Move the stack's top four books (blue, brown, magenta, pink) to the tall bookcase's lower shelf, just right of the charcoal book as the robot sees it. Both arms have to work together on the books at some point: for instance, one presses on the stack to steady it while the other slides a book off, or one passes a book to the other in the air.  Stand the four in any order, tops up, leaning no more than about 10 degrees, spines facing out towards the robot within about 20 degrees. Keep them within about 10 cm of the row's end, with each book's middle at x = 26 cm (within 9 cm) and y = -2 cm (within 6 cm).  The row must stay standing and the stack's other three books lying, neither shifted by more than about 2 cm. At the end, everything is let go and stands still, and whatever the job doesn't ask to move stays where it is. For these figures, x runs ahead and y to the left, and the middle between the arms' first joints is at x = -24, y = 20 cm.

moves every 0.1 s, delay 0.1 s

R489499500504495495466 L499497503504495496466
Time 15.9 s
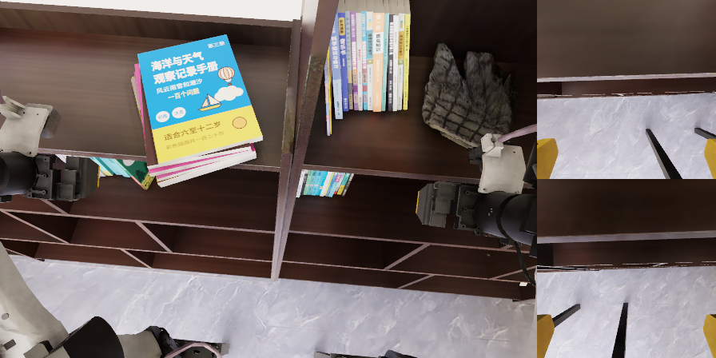C564 R575626301505590544599499490085 L415623312505587548600499492085

R478497501508490490466 L498494506509490492466
R471493500512487487485 L498491509513487487484
R471489497514487485500 L501486508515485484500
R474490497514488484500 L504481508517486483500
R475492498513489484500 L506479508517486482500
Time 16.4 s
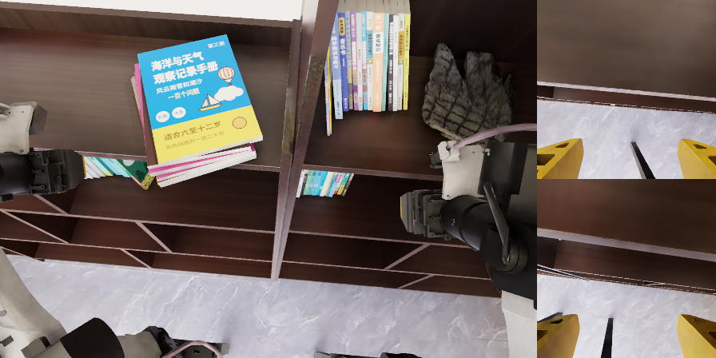C564 R560625302508581559598483510061 L412623316508580559598484508060

R477493498512489484500 L507479509517487480500
R477492499513489483500 L507480509516488479500
R478491499514489483500 L508480510516489478500
R478491499514489482500 L509479510516490478500
R479490499514490482500 L511478510515492477500
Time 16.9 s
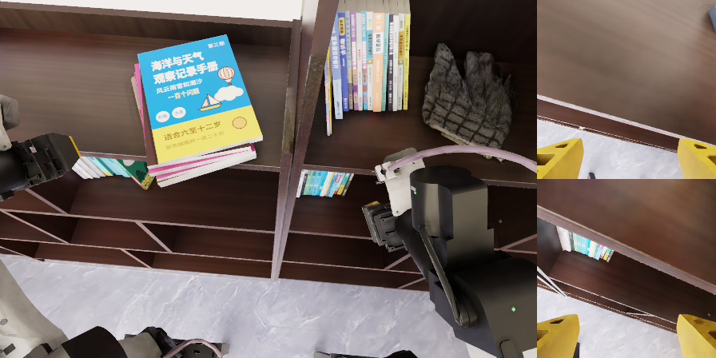C564 R546624303508568573589462526061 L411620322515566574589459518060

R479490500514490482500 L512478510514493476500
R480490501515490482500 L512479511514494475500
R480490501515489482500 L513479512513494474500
R479490500515489482500 L515479512512496473500
R479489500515488482500 L516479512511497473500
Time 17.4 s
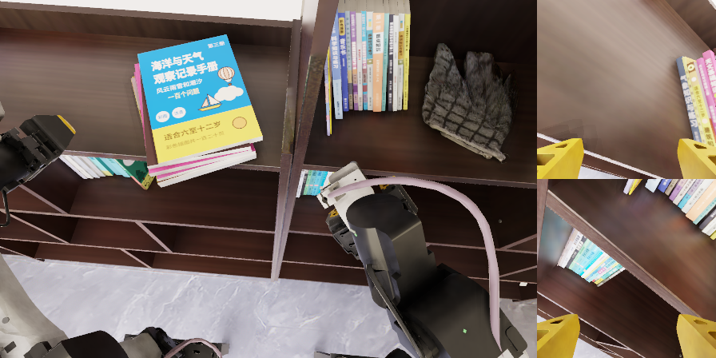C564 R533622304505554584574442533061 L412616328523551583574435519060

R478490499515488481500 L519479512510499472500
R478490499514488481500 L521479513509501471500
R478491499514488481500 L523479514507503471500
R477491500514488481500 L527480516506505471500
R476492500514487480500 L528483518504506470500
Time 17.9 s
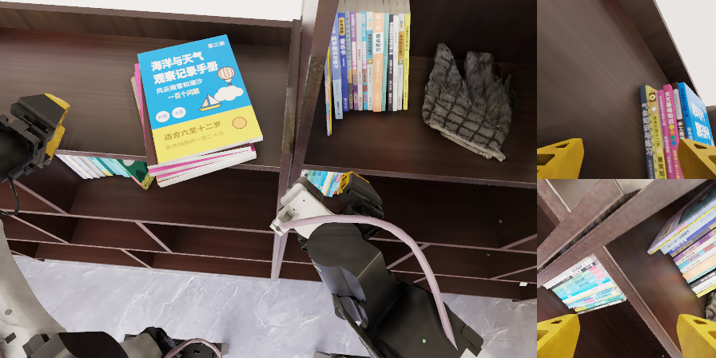C564 R520620304496537593554423533061 L414611335533532589550414512060

R475493499514487479500 L527487519502507469500
R473495500513487479500 L527490520499509468500
R472497500512487478500 L526493521496510468500
R471498500512486478500 L526495522494512469500
R470497499513485478500 L527495523493513470500
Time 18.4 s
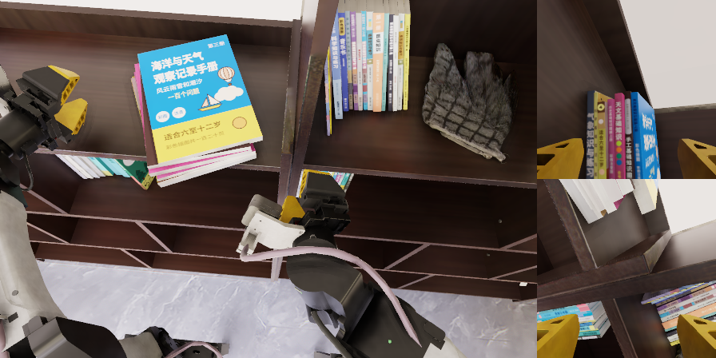C564 R507617305484522596531409526061 L422606345548515586521402504060

R480499499509489483500 L521497514493510477500
R479500498508489484500 L515500505493507484500
R478498498508489487500 L509498499496504492500
R476498498508488488500 L507497499499503497500
R483500498505491490500 L506497500500503499500
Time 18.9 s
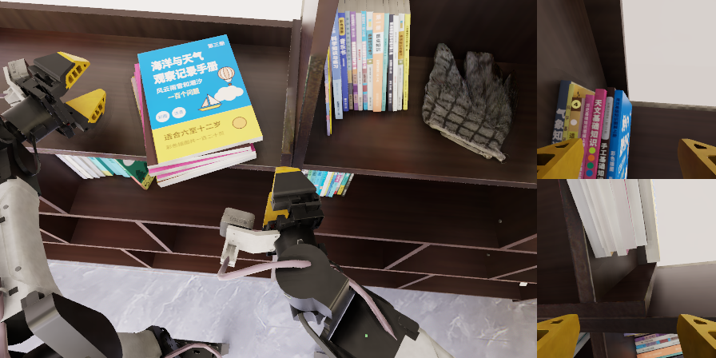C564 R499617305474514596510402517061 L425606348556510582503401510060

R484500497505492491500 L506497500501503499500
R485498497505492493500 L506497500
R485498498504492494500 L504498500
R486499498504493494500
R486498498504493495500
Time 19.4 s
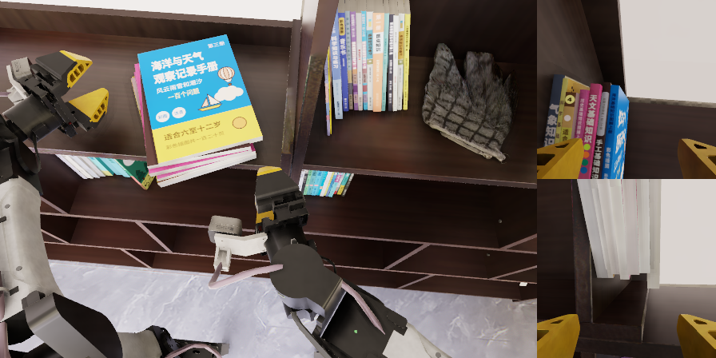C564 R495617306469513594501401514061 L427605348558509581502401510060

R486497498504493495500
R487498497504493495500
R489498497503495497500
R492498497502496498500
R494499498501497499500
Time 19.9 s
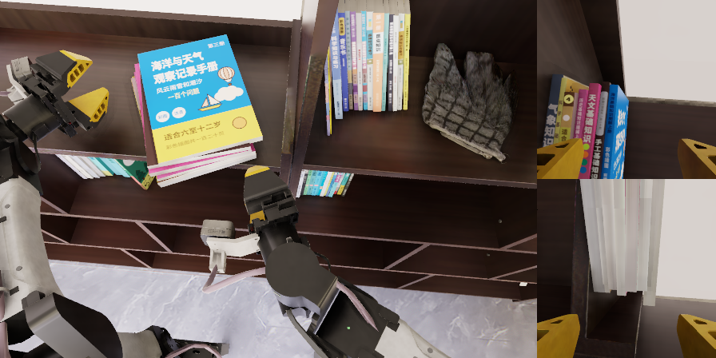C564 R492617305466511593495401510061 L427605348558509581503400509060

R496498498
R496498498
R496498498
R497498498
R498499499
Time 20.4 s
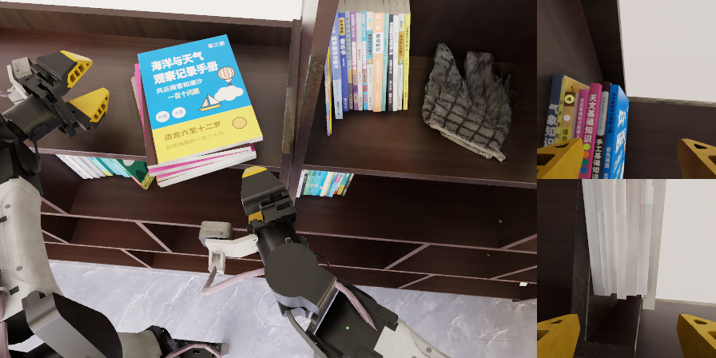C564 R491616305464511593495401510061 L427605348558509581502400509060

hold
hold
hold
hold
R494496510 L501501515500503500500
R488492520 L503502530500506500500
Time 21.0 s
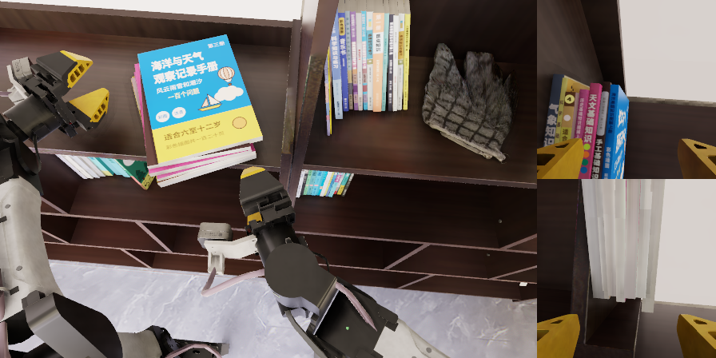C564 R489618306463512592494401510061 L427607350559510580502401510060

R486489522 L502500534500506501500
R492481519502501503500 L504494532502506501500
R496478514503501504500 L505487527504506503500
R498479512503501504500 L505486525504506502500
R499482511502501503500 L504488520503505502500
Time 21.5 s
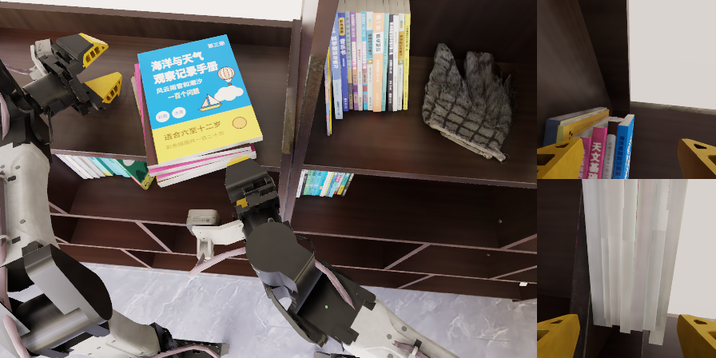C564 R485618311463513592492401511061 L429609363565510575502401511060

R500483511502501503500 L505491516502503501500
R500483510502501504500 L506490512502502502500
R500484510502501503500 L506489510503502502500
R500484509502501503500 L504489510503501502500
R501484509502502503500 L503491509503500502500
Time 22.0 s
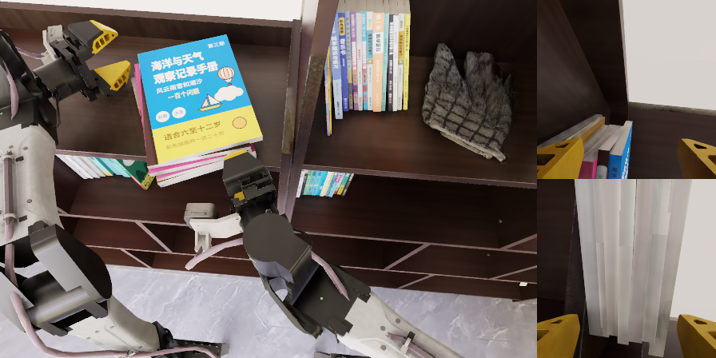C564 R484619313462514592492401512061 L432609368569510572503401511060

R501483508502502504500 L503491510
R501483509503502504500 L502491510
R502483509503502504500 L501490509502499502500
R502484507502502503500 L499490507
R503484506502501503500 L497490505
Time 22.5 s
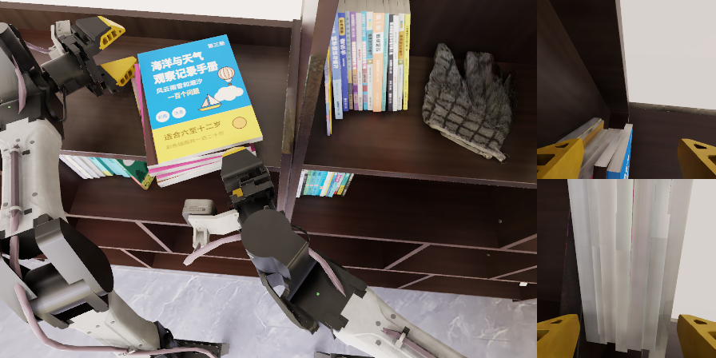C564 R484618314462513592493401511061 L434609370570510571503401511060

R503483506502501503500 L497491504502498501500
R503484505502501503500 L497492503
R503484505502502503500 L497493503
R502487504 L497493503
R502493503 L498493503
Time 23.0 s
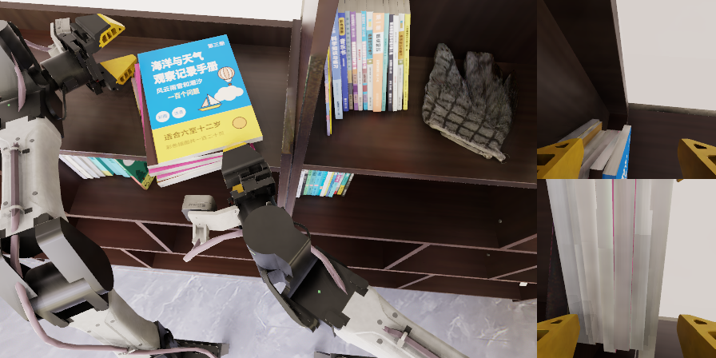C564 R484614315463510592495401509061 L434607371569510572504401510060

R502498502 L498495502
L499497501
hold
hold
hold
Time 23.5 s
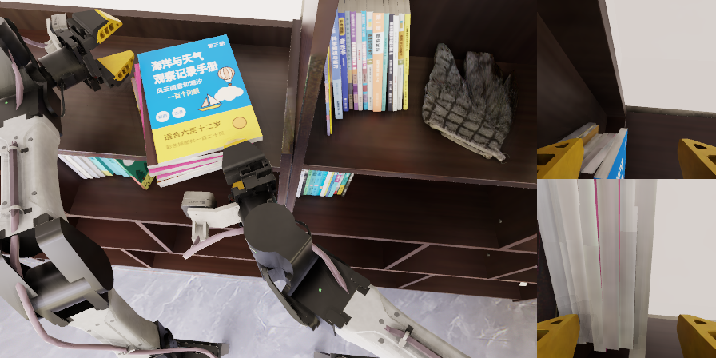C564 R484614316463511592495401509061 L434607372568510572504401510060

L504500502
L508499504
L512499505
L513499505
L511500505
L510501505
L513501503
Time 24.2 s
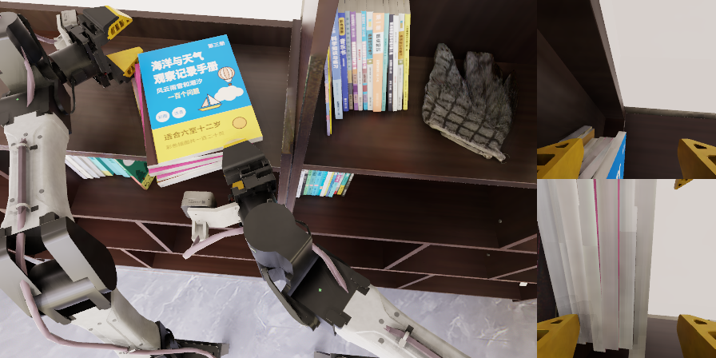C564 R484614316463511592495401509061 L438606374567509573504400509060

L517501501
L521501497
L525501494499503499500
L528502492498504499500
L531500489498504498500
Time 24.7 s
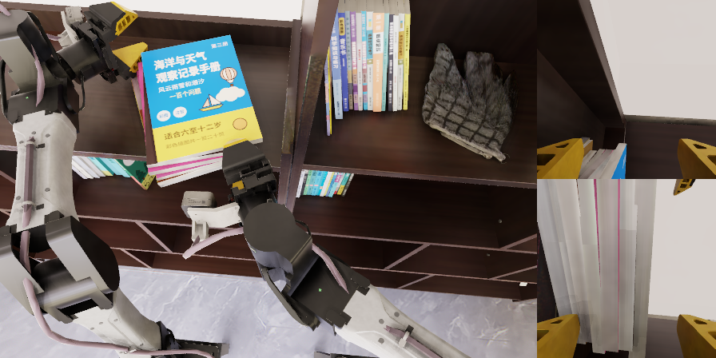C564 R484614316463511592495401509061 L440607376564510576506400508059

L536498487498505498500
L540498487497506498500
L540498487497508497500
L537498486498508497500
L533498485498507497500
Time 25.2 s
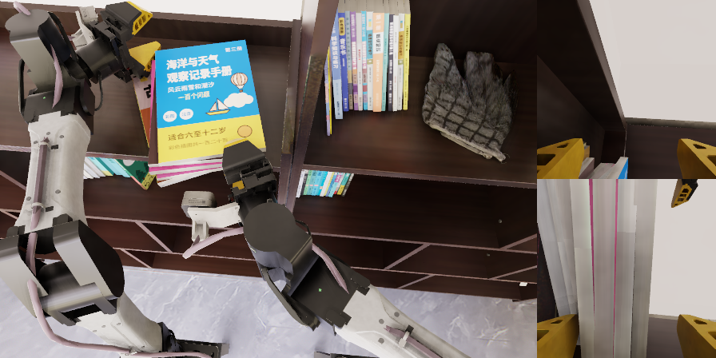C564 R484614316463511592495401509061 L446606377563510577507400507059

L528498485497507497500
L528498485497507497500
L529498485497507497500
L530498485497507498500
L531498485498508498500
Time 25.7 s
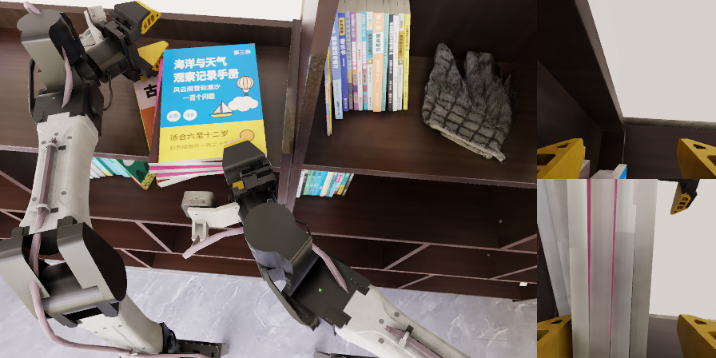C564 R484614316463511592495401510061 L450606378563510577506401508059

L528498484498508498500
L524498484498508498500
L521498483498508498500
L521498483498508498500
L521498483498508498500
L521498483498508498500
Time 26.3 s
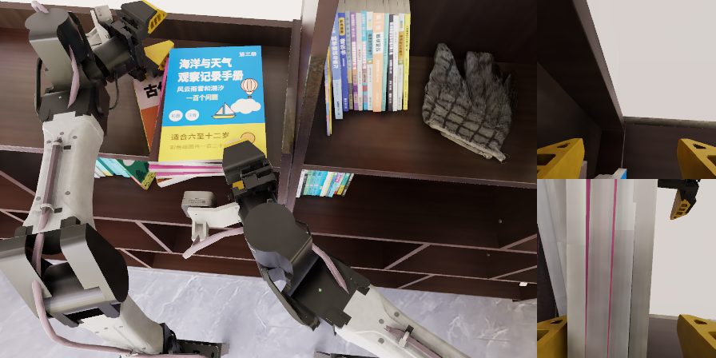C564 R484614316463511592495401510061 L451606377563510577506401508059

L519498485498507498500
L515498489499506498500
L507498493499504498500
L502499496
L500498497
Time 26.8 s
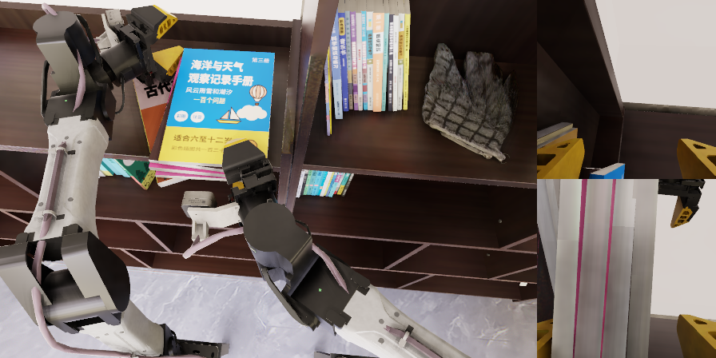C564 R484614316463511592495401510061 L456606374568510573505401510059

L499498498
L499498498
L498498499
L498498499
L498498500
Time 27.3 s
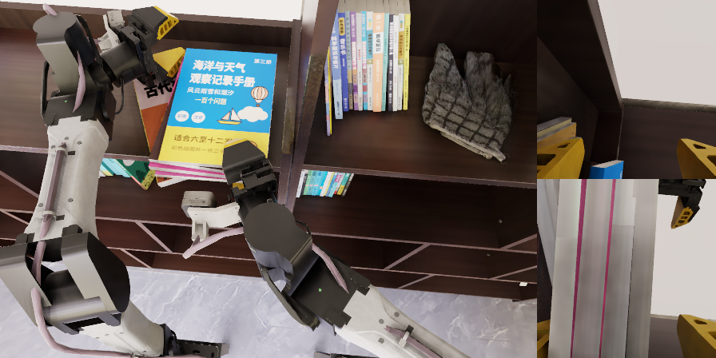C564 R484614316463511592495401510061 L457606373569510572504401510059

L497499500
L498499500
L498499501
L498499501
L497499501
R500501499503500501460 L492495495
R500502499505500502460 L486492488502499500500
R501502497508500504461 L481489483
R501511496508499500464 L478489483502498499500
